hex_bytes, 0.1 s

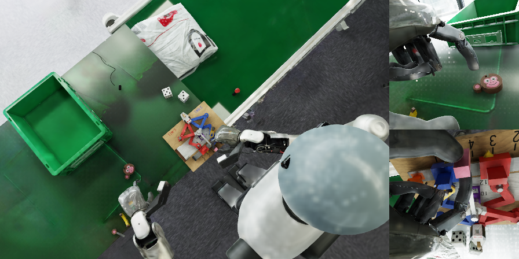R 90 1161 122, -38 87 -32, -82 -16 55, 12, tips 89 106 103, 39 131 130, 15 103 70, -4 109 76, -20 105 68. L -213 1088 -49, 1 97 25, 66 18 -73, 56, tips 98 -97 97, 41 -161 135, 15 -102 70, -3 -112 70, -17 -107 70. Camera 1236, -1 98 18, 100 1 0

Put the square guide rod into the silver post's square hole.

7FE7FB800800800800FFF80080080080080080080080080080080080080080080080080080080080080051E800800800800800800800800800800800800800800800
